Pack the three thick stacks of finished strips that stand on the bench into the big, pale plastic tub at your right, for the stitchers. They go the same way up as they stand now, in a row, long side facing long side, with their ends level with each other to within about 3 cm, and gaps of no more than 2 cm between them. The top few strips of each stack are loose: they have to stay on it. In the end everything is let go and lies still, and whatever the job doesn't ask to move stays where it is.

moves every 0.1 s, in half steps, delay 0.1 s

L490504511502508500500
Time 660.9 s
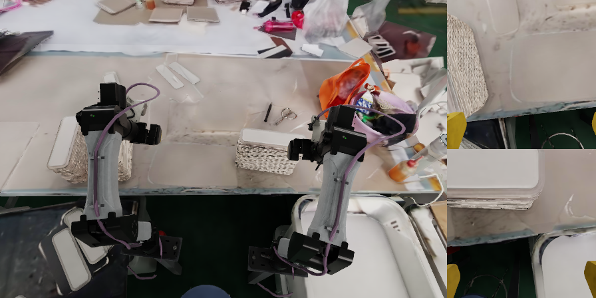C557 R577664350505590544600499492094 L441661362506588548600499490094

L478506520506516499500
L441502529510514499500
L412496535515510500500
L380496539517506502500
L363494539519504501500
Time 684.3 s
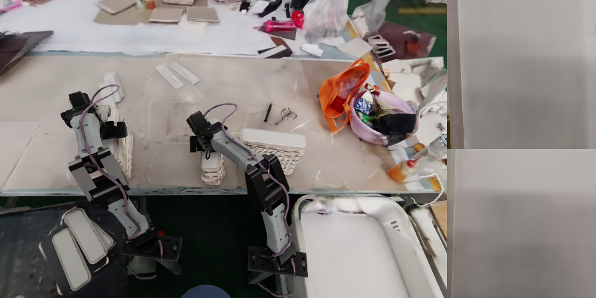C557 R494709388499588548600497508094 L396696387494591541599499517093

R506496492495502503500 L499520496493500498500
R506496492495502503500 L500510492495498497500
R506496492495502503500 L500510494495498497500
R506496492495502503500 L502510493495498497500
R506496492495502503500 L503510495
R504496493 L503510495
R505494495 L503510495
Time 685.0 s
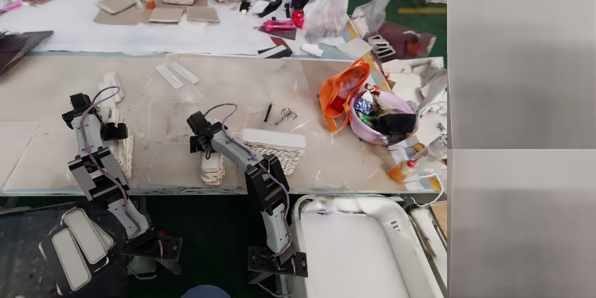C557 R494709387499589546600497508094 L396697387494591541599499517093

R503492497 L503510495
R504492499 L503510495
R502492500 L503510495
R502490501 L501508496
R502490501 L501508496
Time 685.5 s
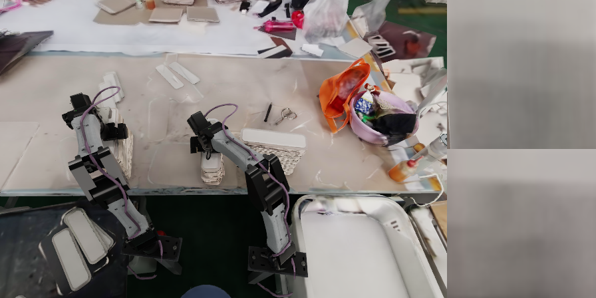C557 R495710386499589545600497508094 L396698386494591540598499517093

R502490501 L500508498
R502490501 L500506500
R502490501 L500506498
R502490501 L498506499
R502490501 L498506499
R502490501 L500506500
R500490502 L500506500
R500490502 L500506500
R500490502 L498506499
R500490502 L498506500
R500490502502500501460 L498506500498500499460
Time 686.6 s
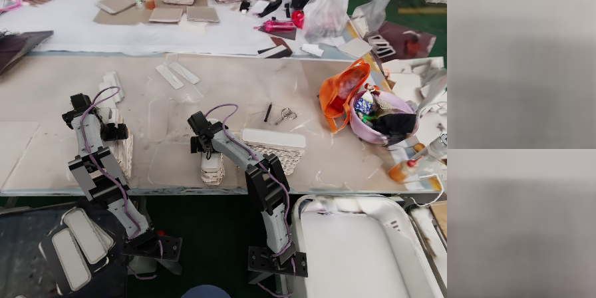C557 R495710386499589545600498507094 L396698386495592539598498518093

R500490502502500501460 L498506500498500499460
R494492501502498501460 L498506500498500500460
R494492501502498501460 L500506500500500498460
R492492502502498501460 L500506500500500498460
R492492502502498501460 L500506500498500499460
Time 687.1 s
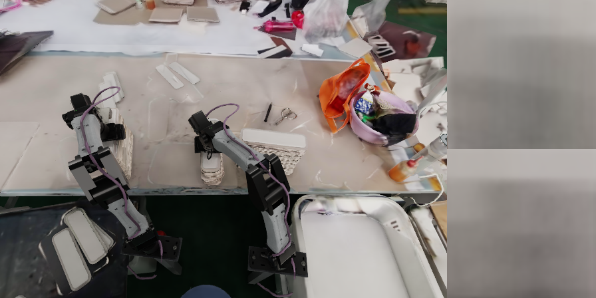C557 R496710386500590544600497507071 L396698386495592539598498518073

R492492500502498501460 L500506500
R495452497507500502490 L500506500
R499412494509500504490 L500504500
R499366490514500507490 L500504500
R498328492521500509490 L500504500
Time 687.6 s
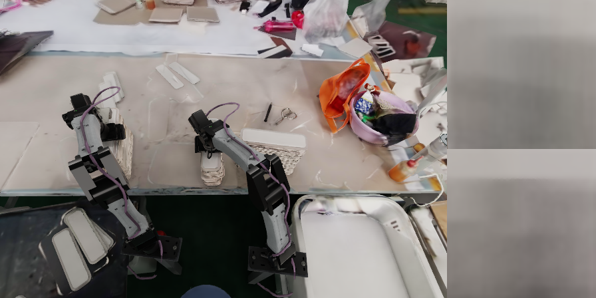C557 R497707385501591542600496506071 L396698386495592539598498518073

R504302474530498511490 L500506500
R513290453534496510490 L500506500
R525298421531494507490 L500504500
R530312406528494503490 L500504500
R533326403525494502490 L499462504504500501490
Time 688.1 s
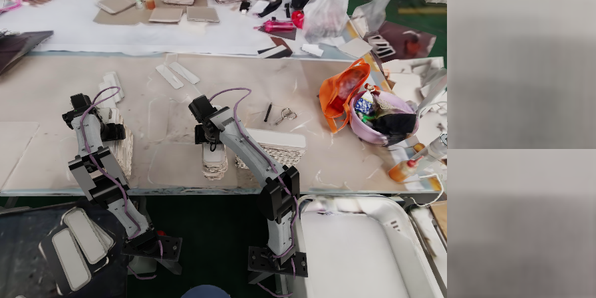C557 R499679376496587549600499509071 L396698386495592539598498518073

R535338402523494500490 L500422506511500503490
R547348418525496502490 L509380512518498508490
R558354429526498504490 L519342518526498514490
R584376458526502506490 L546356526531496515490
R600392481525506508490 L575382528532496512490
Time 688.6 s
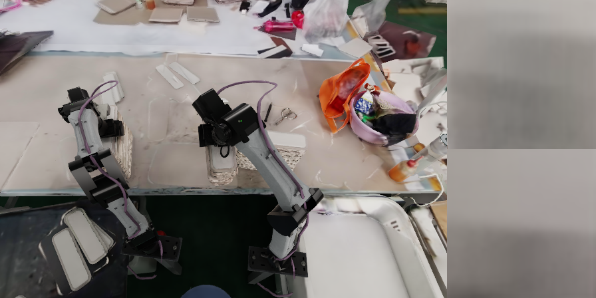C557 R505653358491584554599501515071 L398690385495593537598498519073

R625424514524512504490 L617406528534496510490
R640442539524516504490 L639420527535494508490
R646454546523518500490 L652428523534494504490
R643460544522518498490 L651428526535492501490
R642460538522520498490 L647430525533490502490
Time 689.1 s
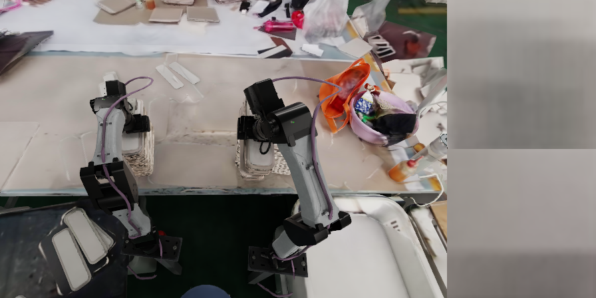C557 R536644358500582558600501498071 L427685387496592539599498514073

R647460533524524498490 L644434521531488500490
R651462519526530497490 L646440521529488499490
R653462509526534496490 L648444520526490497490
R652462497527536493490 L648444522526490497490
R652464490527540491490 L650444528526492496490
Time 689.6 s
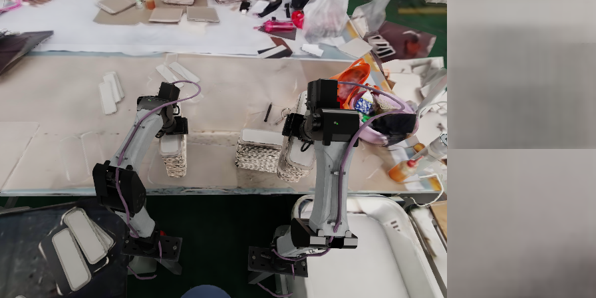C557 R571643357518582554595500468071 L463685386498592539600498509073

R655468483526542489490 L643444534528492495490
R658470480525542485490 L634442534527494493490
R658480472525544483490 L605448541531494492490
R657490466524544481490 L583456549534494489490
R644506451522542480490 L544470543534494489490
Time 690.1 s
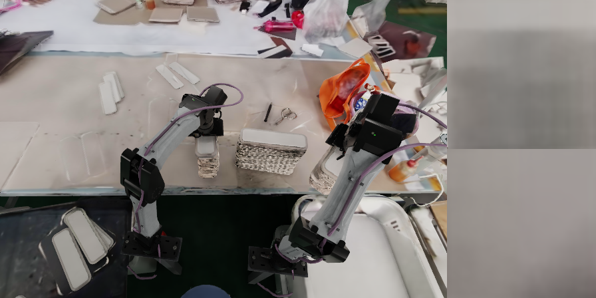C557 R603647344537582543576500435071 L494686386502592540600497503073

R638516440521540478490 L515476544537494491490
R622528430519538477490 L502484541535492491490
R615534423516536475490 L498482533531494492490
R612538420514534474490 L498464532533494492490
R613540418512534472490 L501454535534496489490
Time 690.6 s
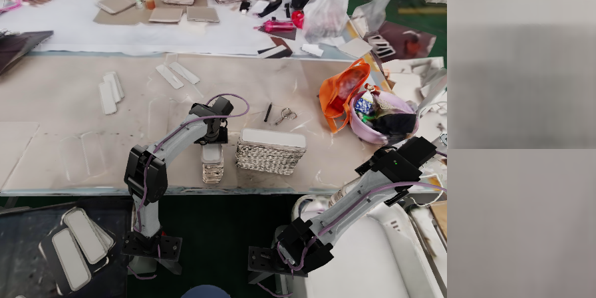C557 R625663322547585525547500412071 L496697386500592538600498504072

R621550418510534473490 L499464529527496493490
R627560416507534471490 L496478517518498498490
R623568423507530469490 L491494506506498500490
R618574429506526467490 L484510494497498505490
R607586444504518466490 L484508494
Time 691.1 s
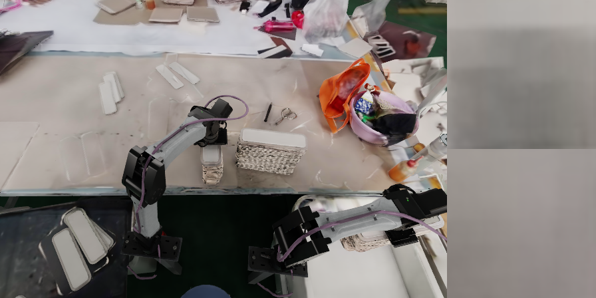C557 R639685299550586508518499402071 L496698386501591540600497504072

R600592454503512464490 L484508494
R587598468503506462490 L484508494
R582598475502502460490 L484508494
R578598480502500460490 L484508494
R574596483501500463490 L484508494
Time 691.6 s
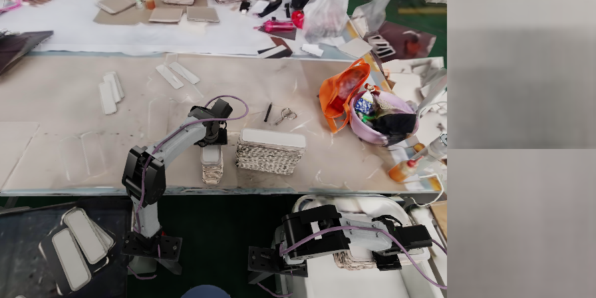C557 R644716287549587502505499400071 L496698386501591540600497504072

R568584491499498465490 L486506493
R562576499500496467490 L486506495
R557554504500496469490 L486506495
R550540504501496473490 L486506495
R547524505500496475490 L486506495
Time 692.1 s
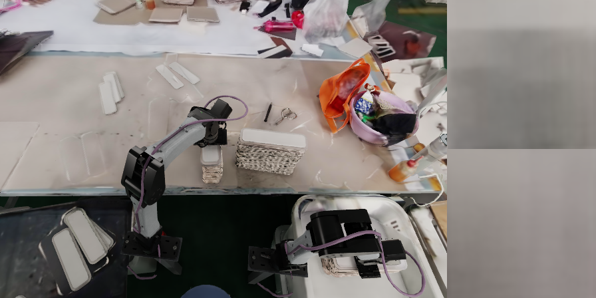C557 R643741285547588501503499400071 L496698386501591541600497504072

R540516504500496477490 L486506495
R524514504500496485490 L488506495
R505516503500494494490 L488506495
R495514503500496500490 L488506495
R491516504499496504490 L488506495
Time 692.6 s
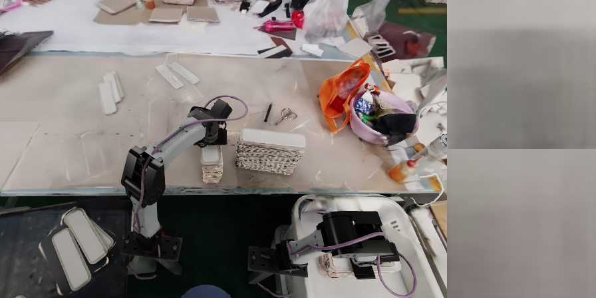C557 R643748284546589501503499400071 L496698386501591541600497504072

R495510505 L488506495
R501506506 L489504497
R501506506 L491504498
R503506505 L491504498
R503506505 L491504496
R503506505 L491504498
R503506505 L491504498
R503506505 L491504498
R503506505 L491504498
R503504503 L491504498
R503504503 L491504498
R503504503 L491504498
R503504503 L491504498
R503504503 L493504498
R503504503 L493504498
R503504503 L493504498
R503504503 L493504498
R503502503 L493504498
L493502498
L493502498
L495502497
L495502497
L495502497
L495502497
L495502497
L495502497
L495502497
L495502497
R502502501500498498525 L495502497500500502523
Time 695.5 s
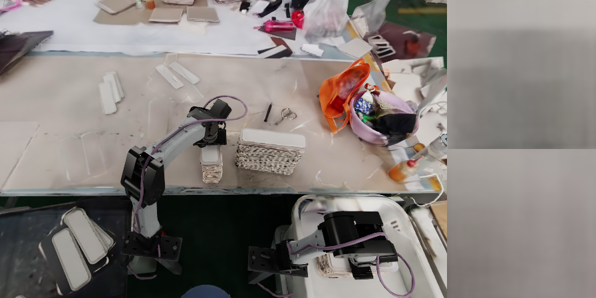C557 R641749284544590500503499400071 L495698386501591541600497505072

R502502501500498498525 L495502497500500502523
R502502501500498498522 L498502499500500502520
R494504500 L514488507505502495500
R489504499 L518488506504502493500
R487504499 L518488506504502493500
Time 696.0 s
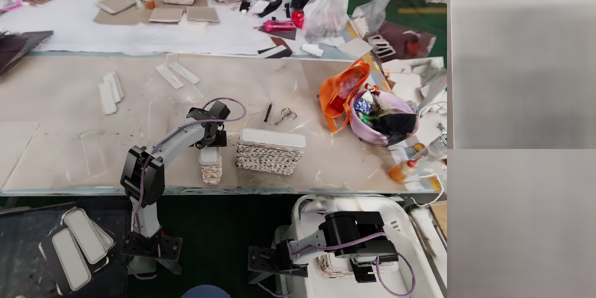C557 R643749285547588501505499400094 L492700385496592539600502506093

R472480497499502513500 L516470498500502498500
R459456494497506521500 L514456490492502502500
R457422494497504521500 L514426488490504502500
R464398495498504517500 L522406490493504498500
R465378507499492513500 L528376505503506487500
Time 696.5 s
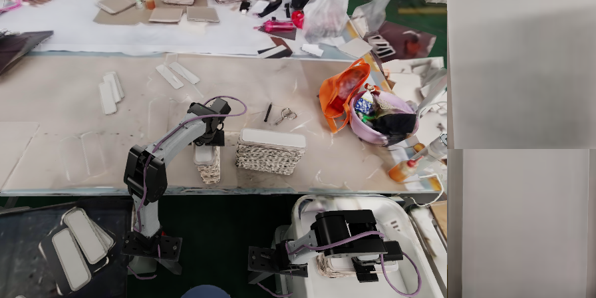C557 R642741285544590501505499400094 L489695382488594532599511506093

R458368521502482514500 L533358516512508481500
R448378556502454510500 L516372513518514475500
R440390589501430506500 L499394502521520470500
R420406617502410508500 L460426488524524471500
R411412628502398508500 L440424484531526467500
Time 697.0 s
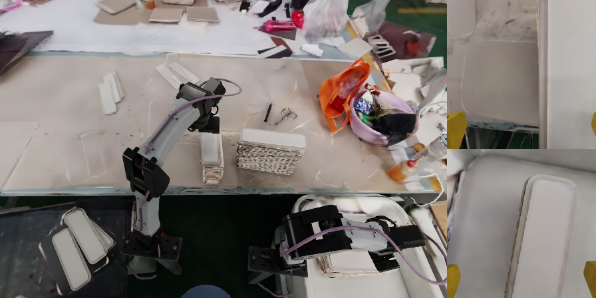C557 R641715294548587511528497404094 L482677382487594533599512503093

R406406627505396505500 L424422478537528466500
R402402624505394505500 L421420483541532465500
R394408620506394509500 L422428487539534467500
R389414617507394511500 L421434491540536471500
R383420608505396513500 L427440496539532474500
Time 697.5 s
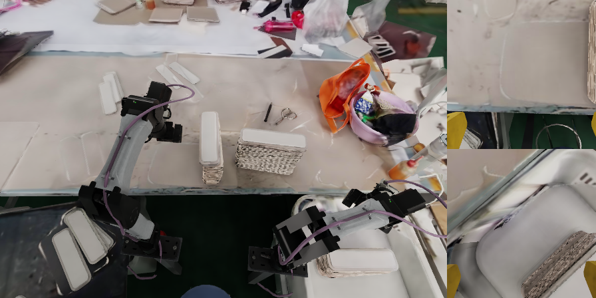C557 R630695321533585541582496443094 L450672368493594534600508501093

R377424601504396516500 L429442497540530478500
R369424595506396515500 L453442512541524481500
R365424588507396513500 L472444521537518484500
R358434582506396515500 L505446536538518486500
R354440576504398516500 L522448546536514487500
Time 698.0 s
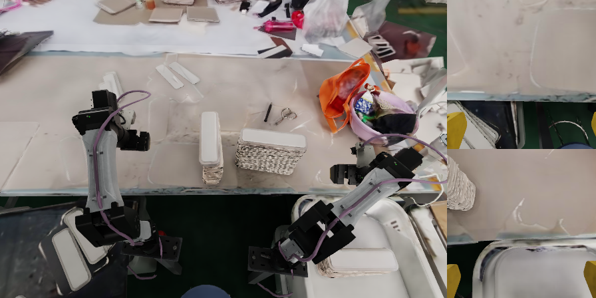C557 R613679346500582557600495507094 L429671358496593536600503502093

R353450572503402514500 L530446552538512488500
R352458567503404512500 L530446552537508491500
R350468561504410507500 L530446552537508491500
R352474558507414504500 L530446552537508491500
R351484556513420501500 L528446553537508491500
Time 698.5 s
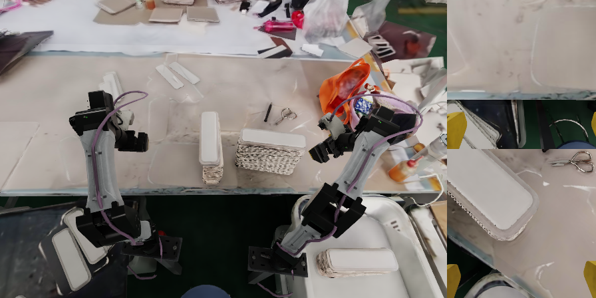C557 R590670368467580550575489566094 L428671358497594535600503501093

R353488556516424498500 L528446553537508491500
R357494545515432500500 L528446553537508491500
R361496537513438501500 L528446555537508491500
R392498521507454504500 L528446555539508490500
R420496508501466506500 L526446553537508491500
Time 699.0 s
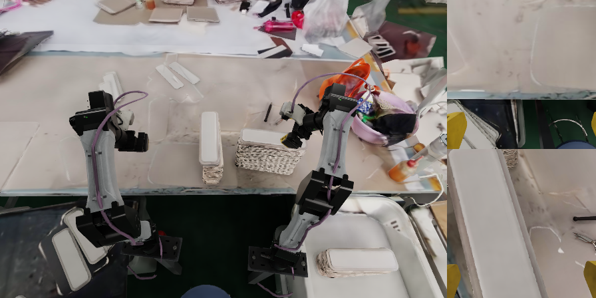C557 R561671383450578538534477591094 L428671358497594535600502502093

R455494495496482507500 L524446554537508493500
R478492485492494508500 L523446552537508493500
R488496470486500510500 L523446552537508493500
R490500461482502511500 L523446552537508493500
R490500461482502511500 L523446552537508493500
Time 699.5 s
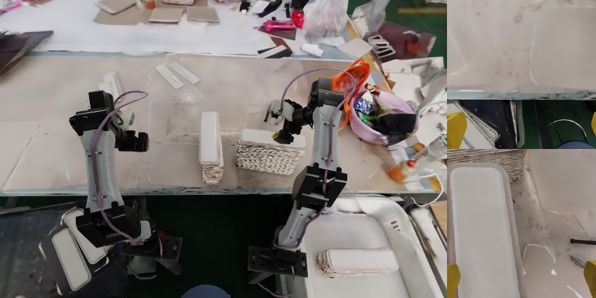C557 R555671387447577536524473593094 L428671358498594535600502502093

R491498463484502510500 L523446552537508493500
R489498466484502510500 L521450548535508493500
R489498466484502510500 L513460542528506495500
R489498466484502510500 L506476533520504497500
R489498466484502510500 L503484528514502498500
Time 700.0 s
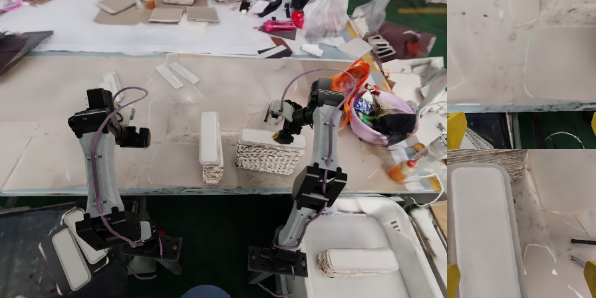C557 R555671386447577535524473593094 L431666361501589545600499499093

R487498466484502510500 L503488526512502499500
R487498466484502510500 L502488524512502499500
R490498469485502508500 L502488524510502499500
R491498471487502507500 L502488522510502499500
R491498473487502507500 L502488522510502499500
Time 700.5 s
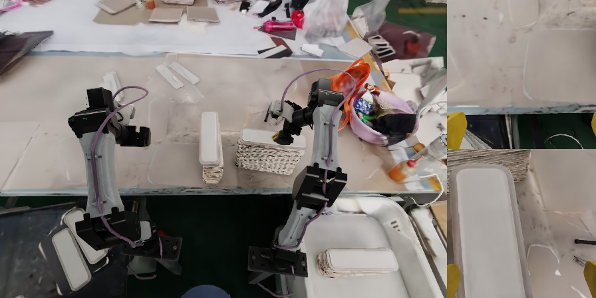C557 R555671385446577534524475594094 L431666362501589546600499500093

R491498473489502507500 L500490523510502499500
R491496473489502507500 L500490523510504499500
R494498475489502507500 L500490523510504499500
R494494475489502507500 L502490522510502499500
R494494475489502507500 L502490522510502499500
R492494475489502507500 L500490523510502499500
R492494475491502506500 L500490523510502499500
R492494475491502506500 L500490523510502499500
R492494475491502506500 L500490523510502499500
R492494475489502507500 L500490523510502499500
R492494475489502507500 L500490523510502499500
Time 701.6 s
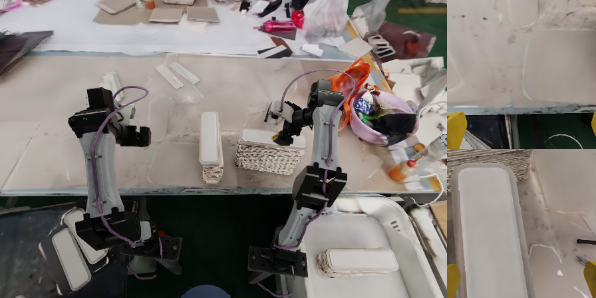C557 R555672385446577533524476594094 L431666362501589546600499499093

R494492477491502506500 L499490521508502500500
R495492481493502506500 L500494515506502499500
R493492481493502506500 L501496510
R493492481493502506500 L500500506
R493492481493502506500 L500500506
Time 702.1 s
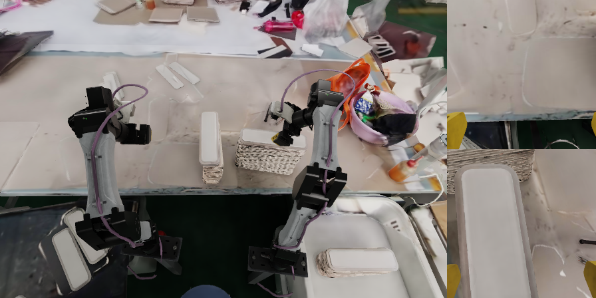C557 R555672384446577532524477594094 L431664364502587550600498499093

R494492483493502506500 L500502506
R496502470487502497500 L500502506
R500512459481502490500 L499502504
R500516451478502485500 L497502505
R499518447477500481500 L499502504
